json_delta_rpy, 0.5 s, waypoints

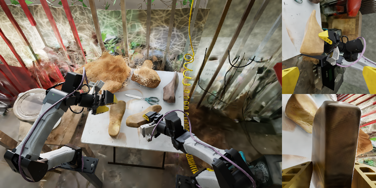R 229 -8 149, 35 85 -38, 55 14 83, 50. L 199 144 304, 25 -82 -51, -1 -53 85, 92. Camera -206 -70 1028, 56 11 -82, 19 -98 0

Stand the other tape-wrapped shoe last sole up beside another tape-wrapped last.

{"right": {"position": {"x": -11.2, "y": 17.6, "z": 69.6}, "rotation": {"roll": 10.9, "pitch": -19.4, "yaw": 11.6}, "grip": 0.08}, "left": {"position": {"x": 1.0, "y": -0.5, "z": 5.3}, "rotation": {"roll": -0.4, "pitch": -1.3, "yaw": 0.0}, "grip": 0.99}}
